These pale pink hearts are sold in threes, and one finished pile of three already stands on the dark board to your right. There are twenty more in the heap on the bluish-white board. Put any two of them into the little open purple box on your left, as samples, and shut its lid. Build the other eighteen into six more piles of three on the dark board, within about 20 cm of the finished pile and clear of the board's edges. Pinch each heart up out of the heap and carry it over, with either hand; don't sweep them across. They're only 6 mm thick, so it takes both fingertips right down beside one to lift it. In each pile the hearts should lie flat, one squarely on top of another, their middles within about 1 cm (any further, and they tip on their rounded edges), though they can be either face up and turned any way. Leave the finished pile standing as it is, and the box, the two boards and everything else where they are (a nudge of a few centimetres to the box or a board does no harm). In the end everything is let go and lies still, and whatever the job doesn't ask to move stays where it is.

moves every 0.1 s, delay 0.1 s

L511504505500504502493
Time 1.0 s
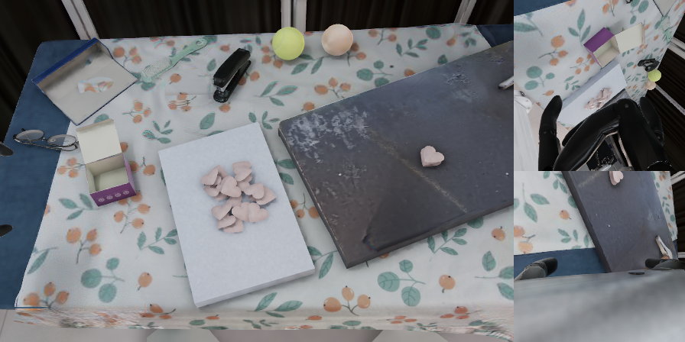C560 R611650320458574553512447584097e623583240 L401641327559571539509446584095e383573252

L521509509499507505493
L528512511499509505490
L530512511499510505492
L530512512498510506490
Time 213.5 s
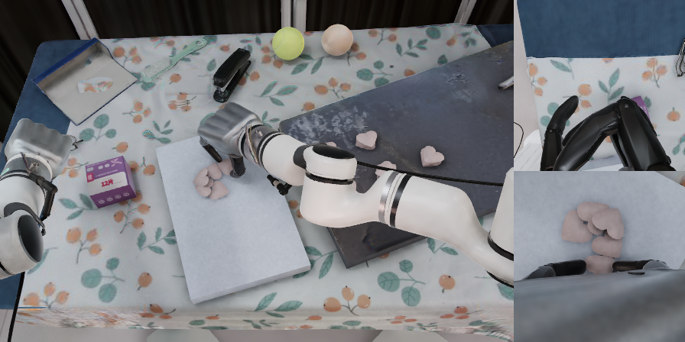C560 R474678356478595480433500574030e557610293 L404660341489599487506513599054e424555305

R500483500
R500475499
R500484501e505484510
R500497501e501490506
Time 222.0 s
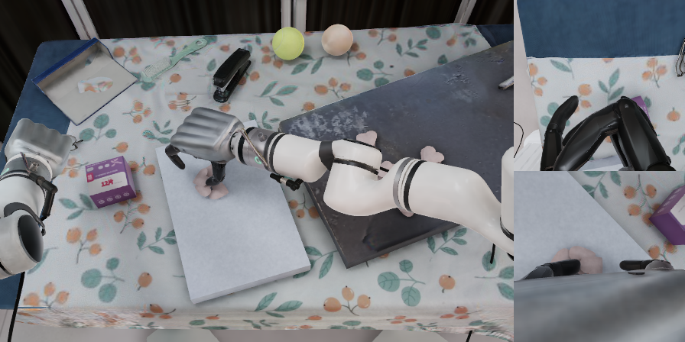C560 R462673350465591476416481550045e558605296 L404660341489599487506513599054e424555305

R499503498
R497504501
R495503503
R493501502
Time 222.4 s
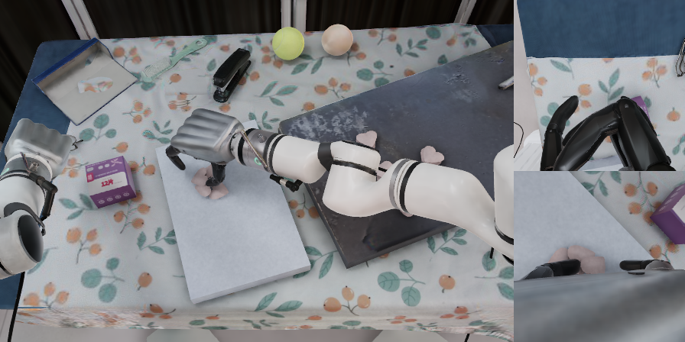C560 R462674351465590476416481550045e556605296 L404660341489599487506513599054e424555305

R493501502
R495501501
R495502501
R495503502
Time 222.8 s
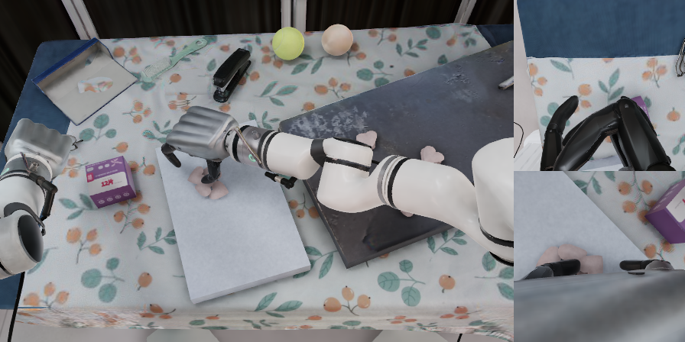C560 R460674352465590476416480550045e552604296 L404660341489599487506513599054e424555305

R495504502
R494504502
R494503501
R494502500
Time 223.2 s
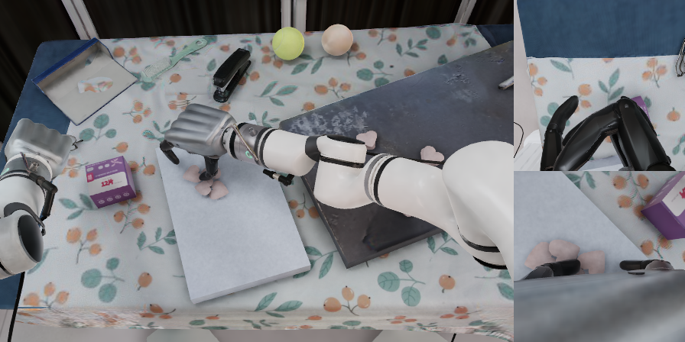C560 R458675354464590476416480551045e546604295 L404660341489599487506513599054e424555305

R494501502
R494501503
R492501501
R495501497501499499500
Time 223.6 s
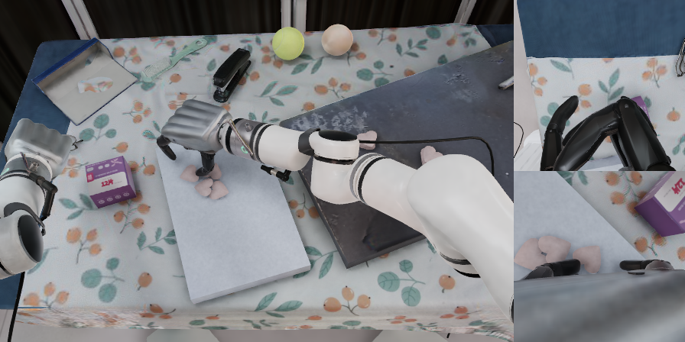C560 R456675356464590476416480551045e540604293 L404660341489599487506513599054e424555305

R497502499500499501500
R499499500498502499500
R499496500496505498500
R501493502497507497500
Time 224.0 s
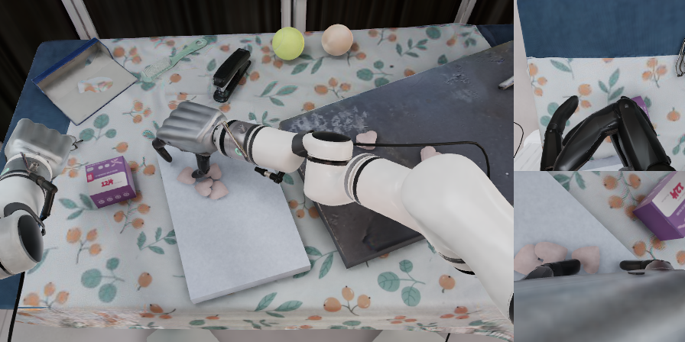C560 R455675355466591476416482552045e540603294 L404660341489599487506513599054e424555305

R503495503497506499500
R504495502496508498500
R504495501496511495500
R501494499493511497500
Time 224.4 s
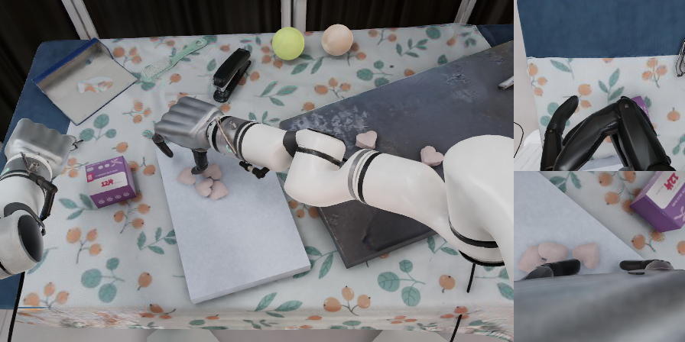C560 R455672356469592477420487559045e545603295 L404660341489599487506513599054e424555305

R507500499493512495500
R508499500495512493500
R507499502499507492500
R503499501500503496500
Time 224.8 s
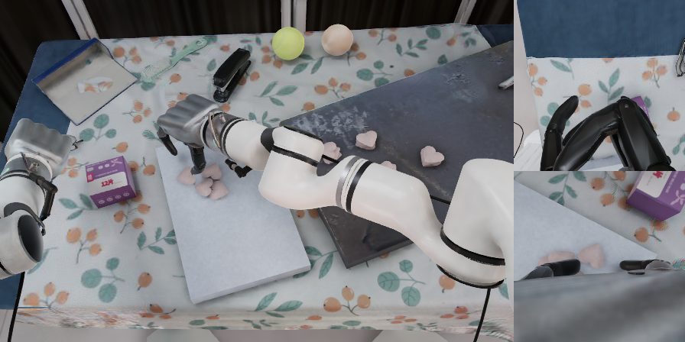C560 R457671356470592473431499573045e545607292 L404660341489599487506513599054e424555305

hold
hold
hold
hold
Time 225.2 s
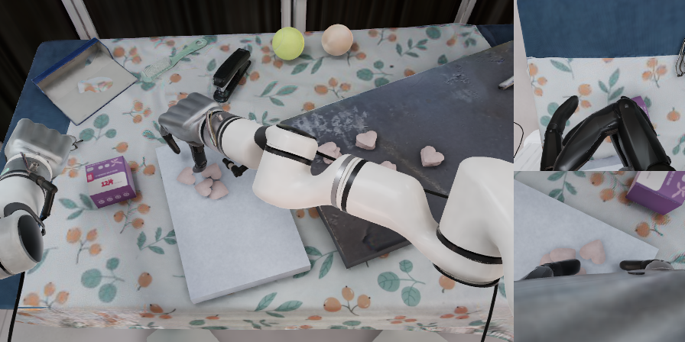C560 R458671356471592474433500574045e544606293 L404660341489599487506513599054e424555305

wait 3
R500500499503494498500
R499501498507487496500
R499500499508486496500
R500500499508487496500
R500499499509486496500
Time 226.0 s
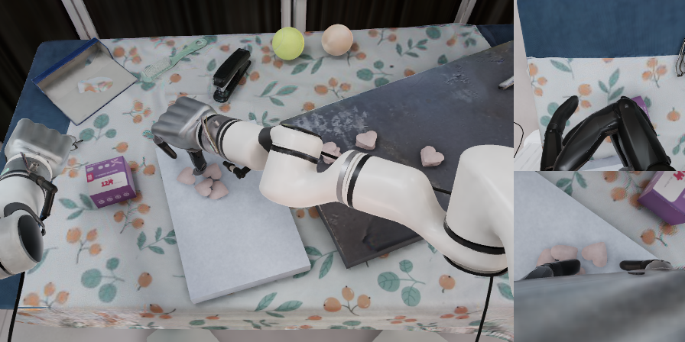C560 R457672355482596479421498561045e545604295 L404660341489599487506513599054e424555305

R500500499509486495500e500476512
R500500500508486495495e495473512
R501499503512483493495
R500498501510485495500
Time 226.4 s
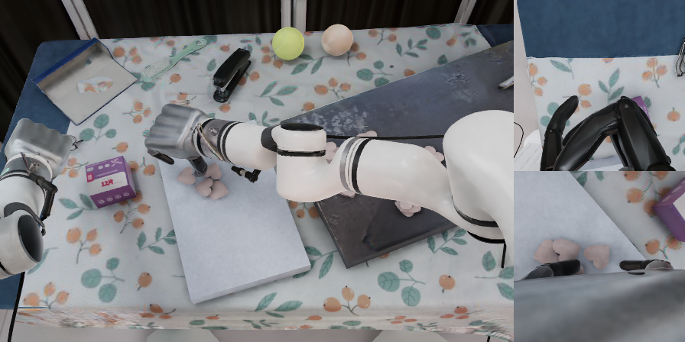C560 R457672354492599488409498542044e544596299 L404660341489599487506513599054e424555305

R499499499509485495500
R499501499506490497500
R499503498503495498500
R499505496502497499500
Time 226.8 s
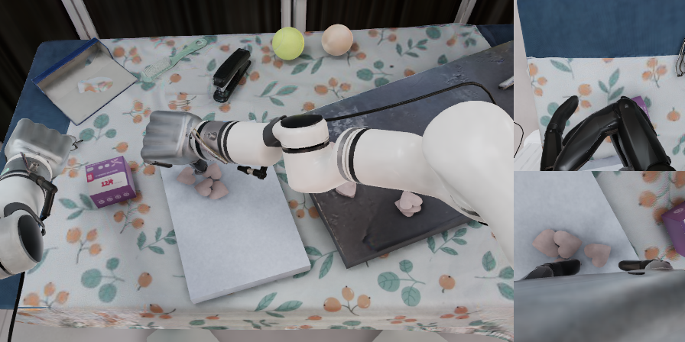C560 R456672353499600498403500526043e542592299 L404660341489599487506513599054e424555305

R498505496502497499500
R499503498e497498500
hold
hold
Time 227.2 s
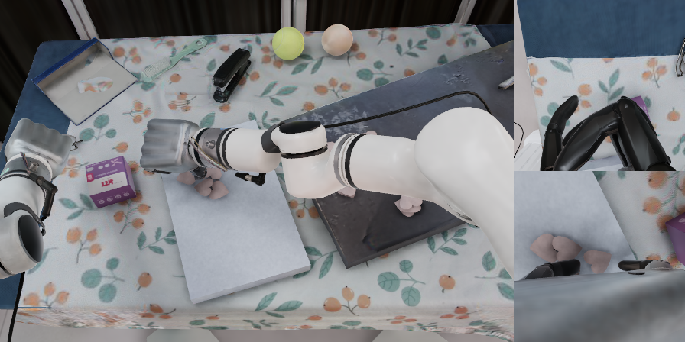C560 R456674351501600500403501523043e541592299 L404660341489599487506513599054e424555305

R502498502
R502498502
R501500502
hold
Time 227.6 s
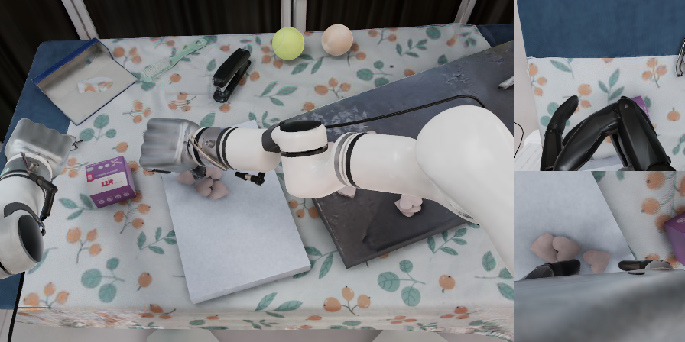C560 R456674352500600500403500523043e541592299 L404660341489599487506513599054e424555305

hold
R499500498
hold
hold
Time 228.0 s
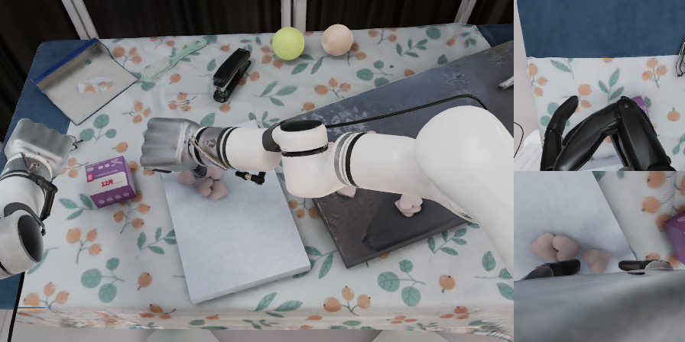C560 R456674352500600500403500523043e541592299 L404660341489599487506513599054e424555305

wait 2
R500503501
R500506501
R500508498
R499508497
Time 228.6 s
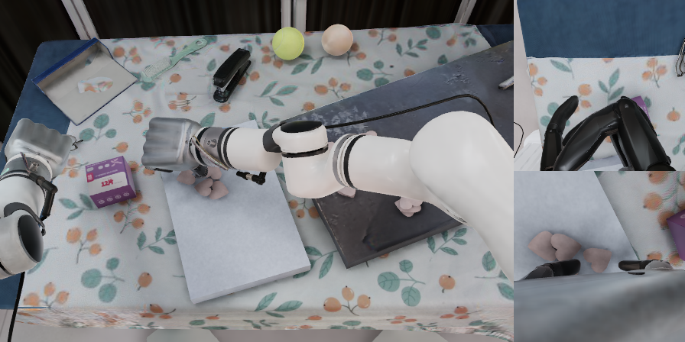C560 R456675352500600500403500523043e540593298 L404660341489599487506513599054e424555305

R500506499
R500505499
R499504499
R499504498
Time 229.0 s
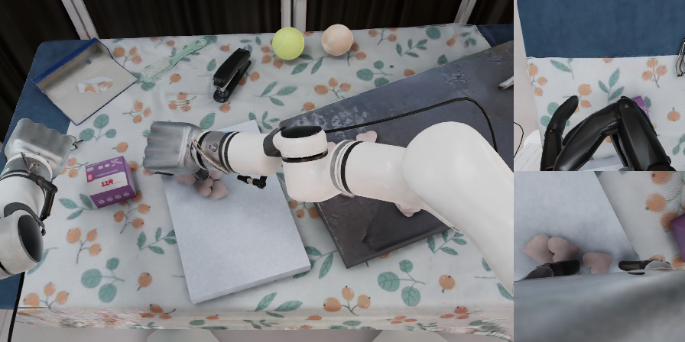C560 R456677352500600500403500524043e539595297 L404660341489599487506513599054e424555305

R499503498
R500500500
hold
hold
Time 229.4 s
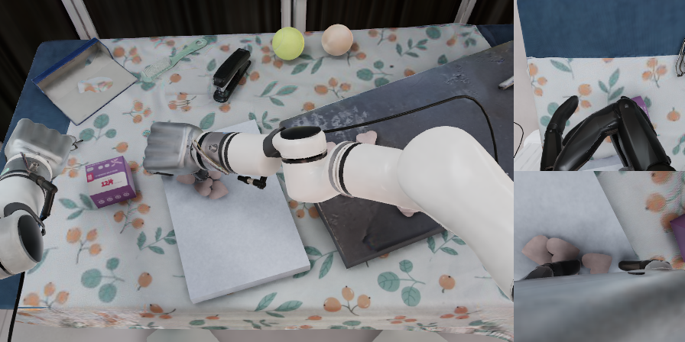C560 R456677352500600500403500524043e538595297 L404660341489599487506513599054e424555305

hold
R501501500500500500490
R502502500500500500490
R501502500500500500484
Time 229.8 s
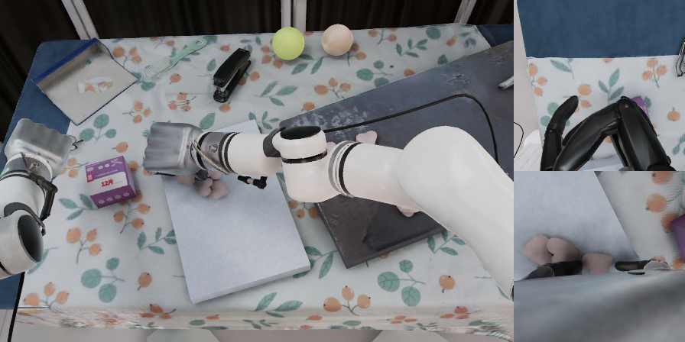C560 R456678352500600500403500523034e538595297 L404660341489599487506513599054e424555305

R500501499500500500488
R500501499500500500492
R500501499500500500493
R501500500500501500493
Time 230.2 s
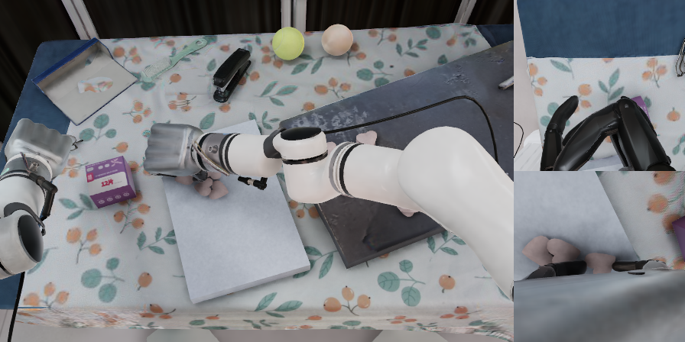C560 R456678352500600500403500523028e538595297 L404660341489599487506513599054e424555305

R500497500
R500493500
R500482502
R501474502
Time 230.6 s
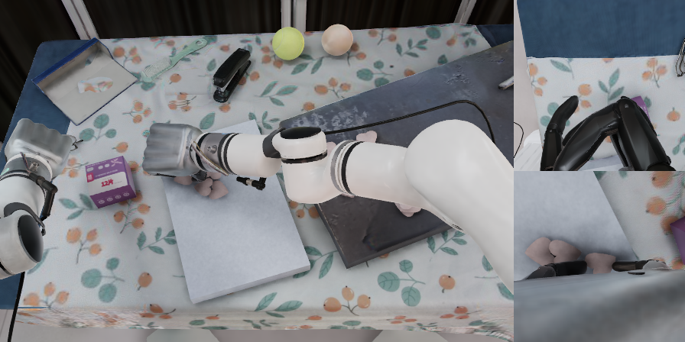C560 R456676351501600500403501523028e540594298 L404660341489599487506513599054e424555305

R501482504
R502494504
hold
hold
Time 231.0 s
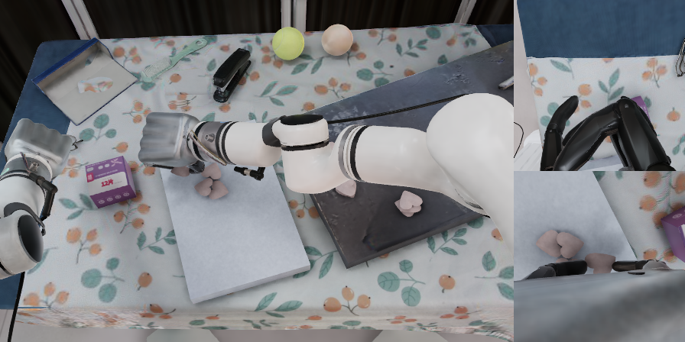C560 R456671352500600500403500524028e543590300 L404660341489599487506513599054e424555305

hold
hold
hold
hold
R500500500500500500504
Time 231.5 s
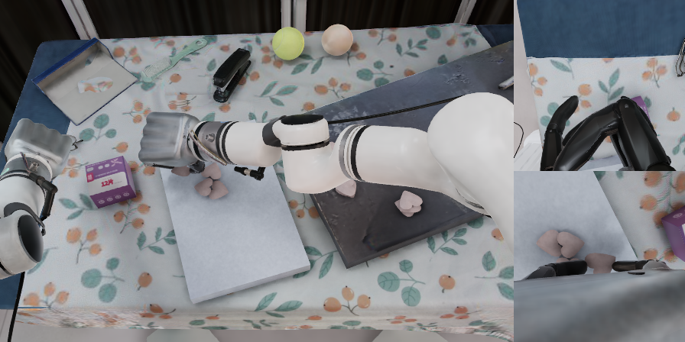C560 R456671352500600500403500524028e544590301 L404660341489599487506513599054e424555305

R513496499
R525493498
R534493501501501501500
R537496500
R537499499
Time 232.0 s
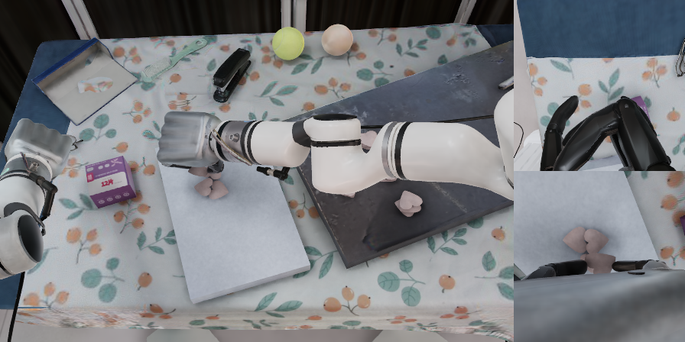C560 R466668350500600501403500522028e557591302 L404660341489599487506513599054e424555305

R537499500
R537500499501500500500
R537501499
R537502498501501500500
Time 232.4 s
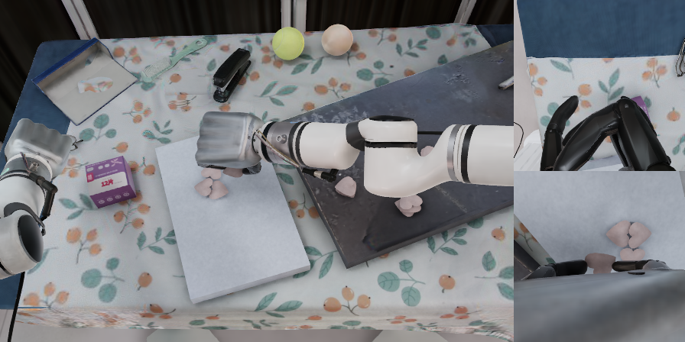C560 R481668349499600501403499523028e573592300 L404660341489599487506513599054e424555305

R536501497502500501500e533501489
R536500497
R536501497
R536501497
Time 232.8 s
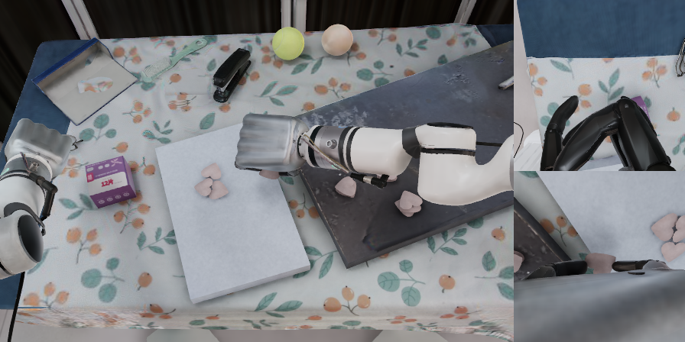C560 R495668347498600503403498523028e586591296 L404660341489599487506513599054e424555305

R536501497
R536501496502500500500
R535501496
R533503496
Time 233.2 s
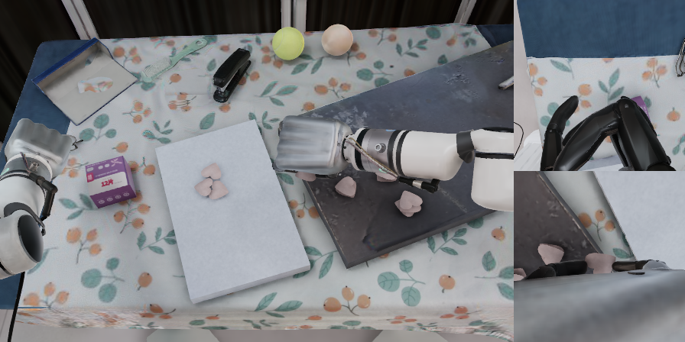C560 R510668346498600504403497523028e596588291 L404660341489599487506513599054e424555305

R528504497
R522504497
R516506498
R512508499
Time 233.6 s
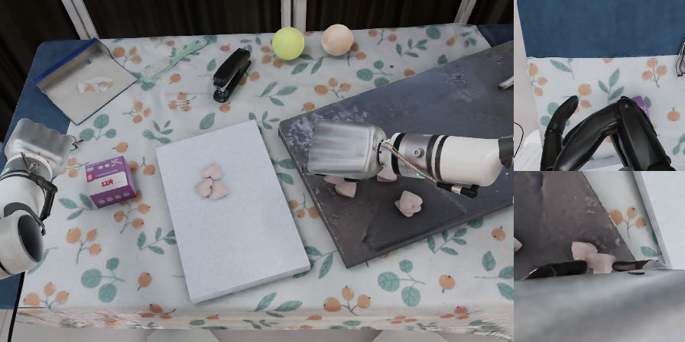C560 R521669344498600505403497523028e602586288 L404660341489599487506513599054e424555305

R509509498
R507507498
R504506497
R503507498
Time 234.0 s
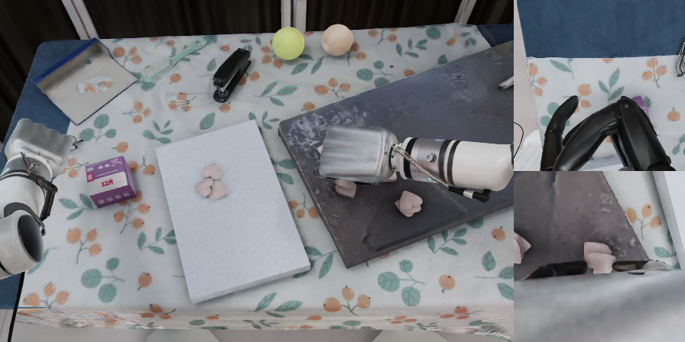C560 R524672344498600505403497523028e603587286 L404660341489599487506513599054e424555305

R501508498
R501508499
R500505498500499500514
R500503498500499500508
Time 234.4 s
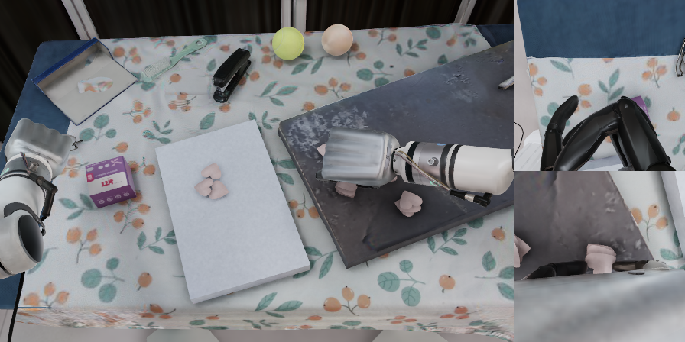C560 R525674344498600505403497523028e602588286 L404660341489599487506513599054e424555305

R499501499
hold
hold
R499500499500500500523
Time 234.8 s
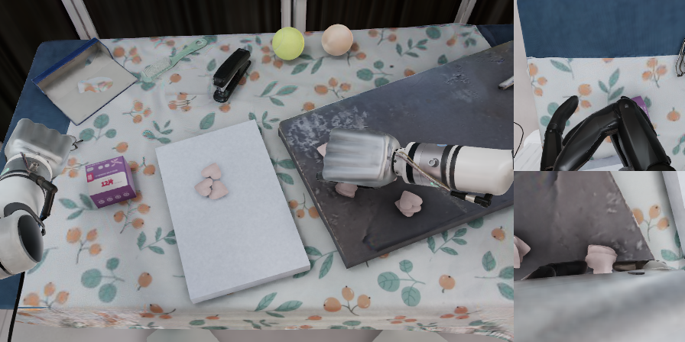C560 R525674344498600505403497523029e602588286 L404660341489599487506513599054e424555305

R499499499500500500523
R499499499500500500513
R500499500500500500505
hold
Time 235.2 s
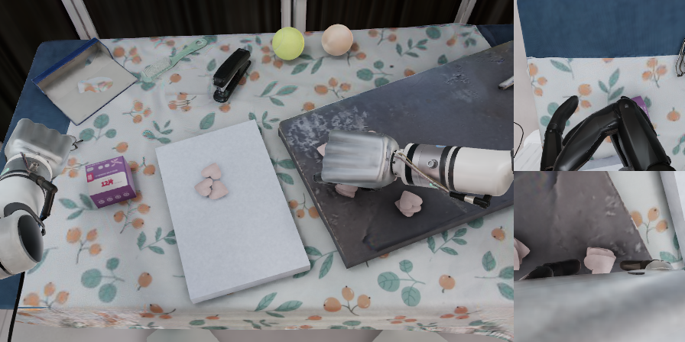C560 R525674343498600505403497523044e603588286 L404660341489599487506513599054e424555305

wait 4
R500491501
R499481500
R488478503502498500500
R478481505502497499500
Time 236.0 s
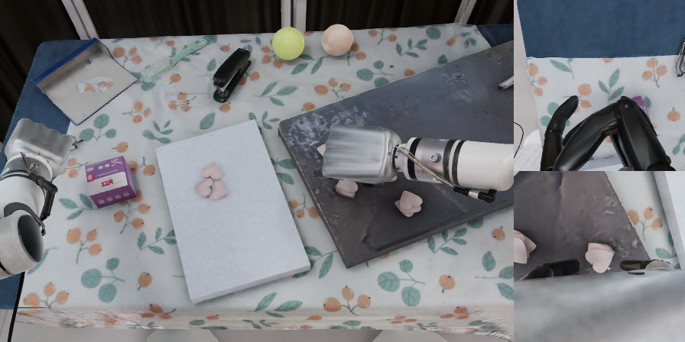C560 R524669343498600505403497522044e603585287 L404660341489599487506513599054e424555305

R470490505502497499500
R468497506502497500500
R466503504501497500500
R465504505501497499500
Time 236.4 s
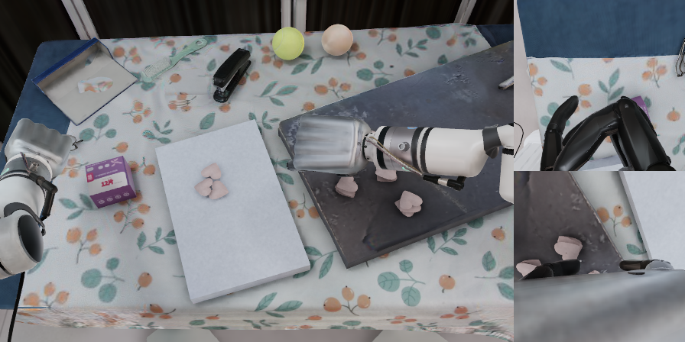C560 R513666346499600508402498518045e597585291 L404660341489599487506513599054e424555305

R464504504501496500496
R464504504502496500500
R465504503502496499500
R464504503501497499500
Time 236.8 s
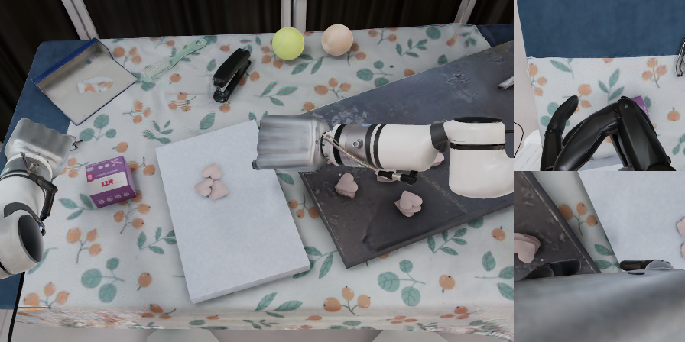C560 R499668349500599510401498513045e587588297 L404660341489599487506513599054e424555305

R465504504501497500500
R465505503502496500500
R465505502502496500500
R466504501501496499500
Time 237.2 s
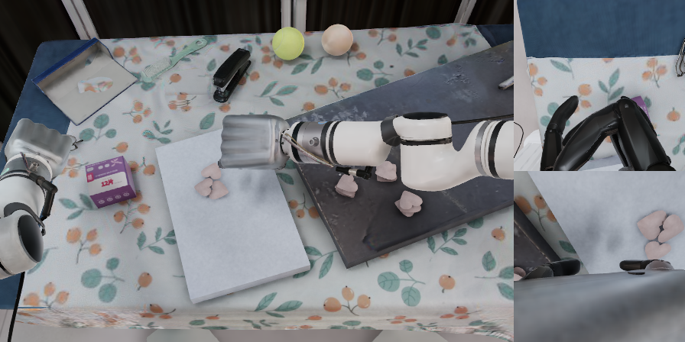C560 R486669352500599513400499509045e575590301 L404660341489599487506513599054e424555305

R478503500
R481503500
R482505501501498500500
R481503499501497500500
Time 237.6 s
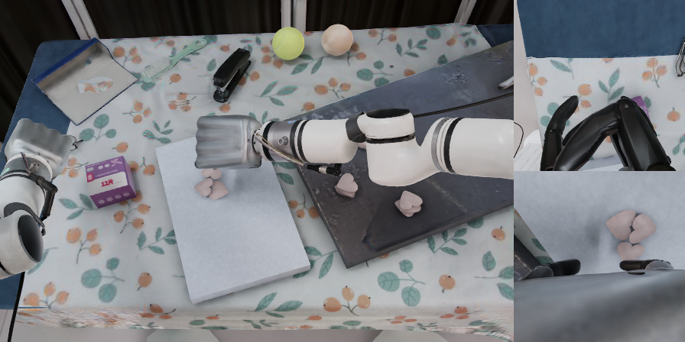C560 R476671353500599514400500506045e565591302 L404660341489599487506513599054e424555305

R484503499
R487503500
R490504498
R492504498
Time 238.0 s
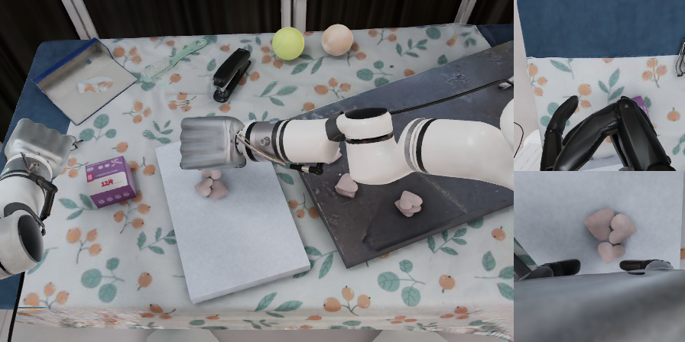C560 R471672354500599515400500504045e558592302 L404660341489599487506513599054e424555305

R492504499
R492504499
R492504499500499500500
R494503499
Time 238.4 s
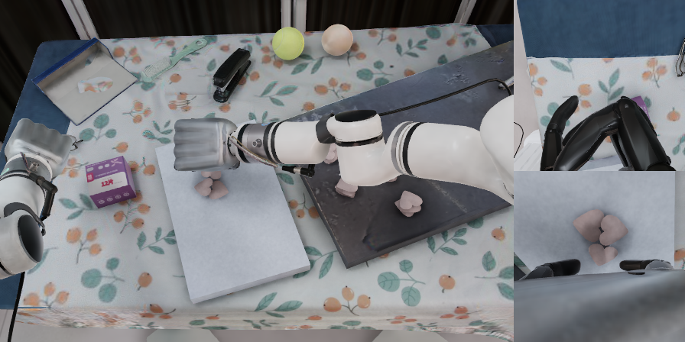C560 R468673354500599515400500504045e555593302 L404660341489599487506513599054e424555305

R497501498
R498501498
hold
hold
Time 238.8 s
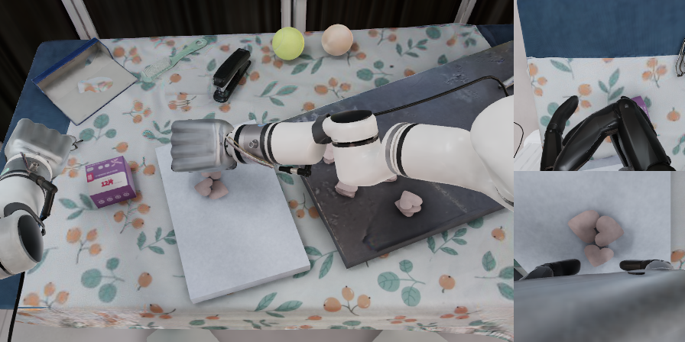C560 R467673354500599515400500504045e553594301 L404660341489599487506513599054e424555305

R499501498
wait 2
R500506499
R500511499
R500510499
R500507499
R501505500500499500487
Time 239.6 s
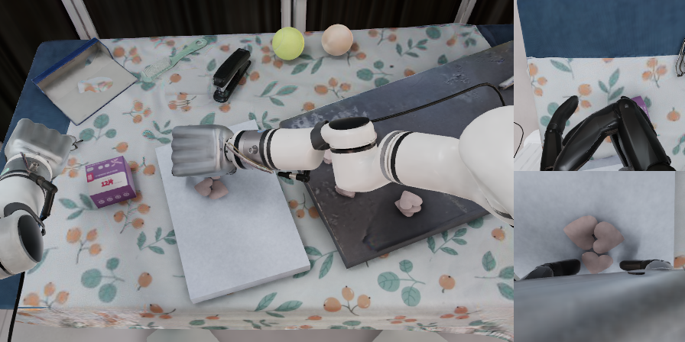C560 R467677354500599515400499504045e551596300 L404660341489599487506513599054e424555305

R501503500500499500487
R500501500501500499483
R500500500501500499488
R500500500500500500492
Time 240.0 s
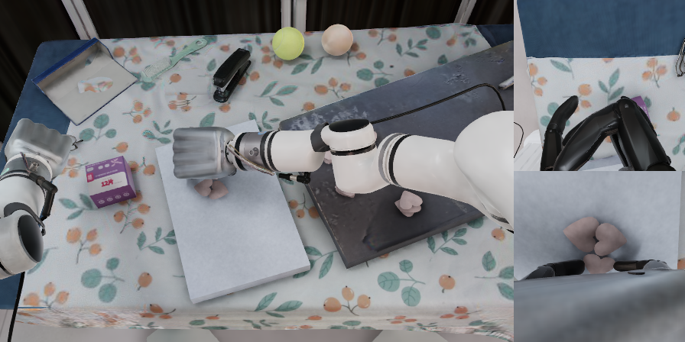C560 R467678354500599515400500503032e551597300 L404660341489599487506513599054e424555305

R500500501500500500492
R501500501500500500492
R500497500
R500493500
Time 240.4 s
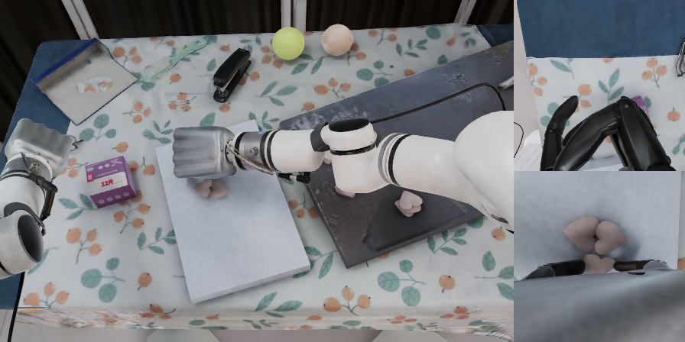C560 R467678353500599515400500503032e551596300 L404660341489599487506513599054e424555305

R502483502
R501474503
R502482505
R502494505
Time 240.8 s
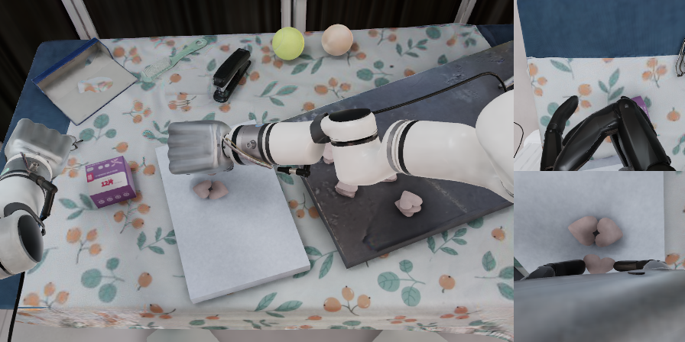C560 R467671353500599515400500503032e554591302 L404660341489599487506513599054e424555305

hold
hold
R511496497
R523493492
R532494494
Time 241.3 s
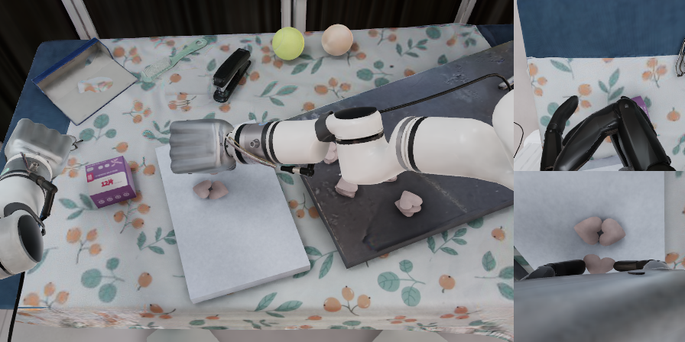C560 R469669351500599515400500502032e559590302 L404660341489599487506513599054e424555305

R534496495
R533498493
R533499492
R534500492
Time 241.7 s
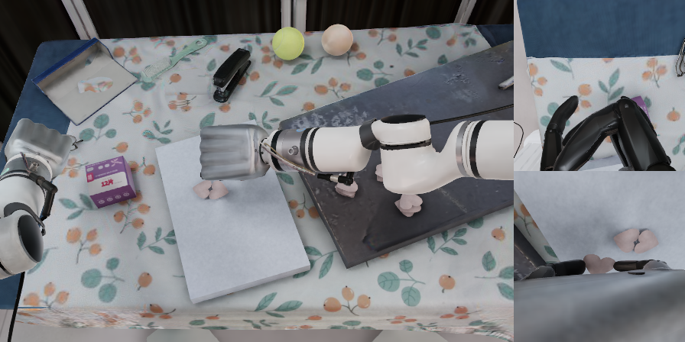C560 R481668346500599515400500502031e574589301 L404660341489599487506513599054e424555305

R534500492
R534500492501503500490
R533500491501504500490
R533501490500506500490
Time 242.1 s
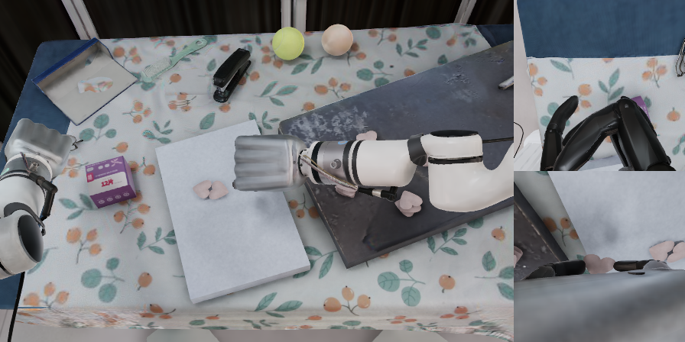C560 R494668341500599516400500504031e588590296 L404660341489599487506513599054e424555305

R534501491501506500490
R534501491501506500490
R534501491501507500490
R534501491501507500490
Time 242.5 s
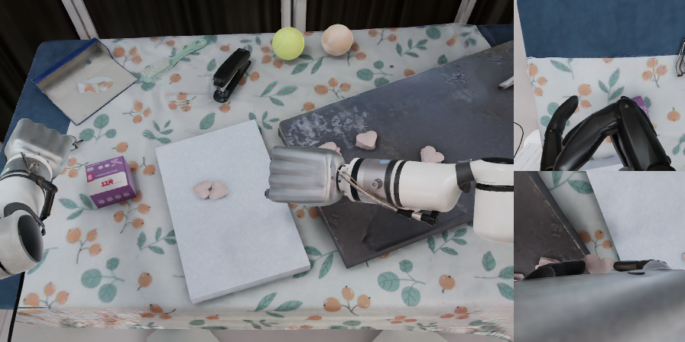C560 R507668336501599517401499511031e600594286 L404660341489599487506513599054e424555305

R534501490501507499490
R534501490501506499490
R533502490501506500490
R531507491501505500490
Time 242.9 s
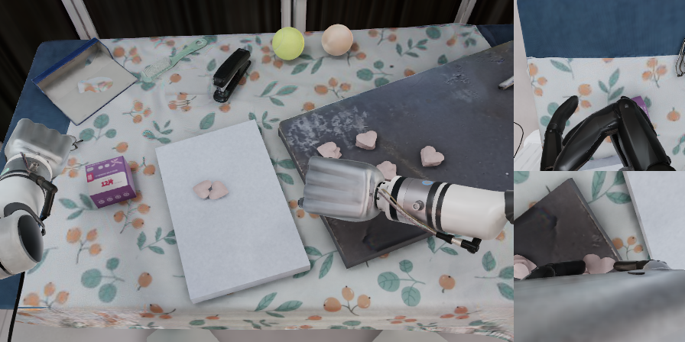C560 R520668331503598518402499519031e610596273 L404660341489599487506513599054e424555305

R526510492501503500490
R518509494
R512511496
R508513498
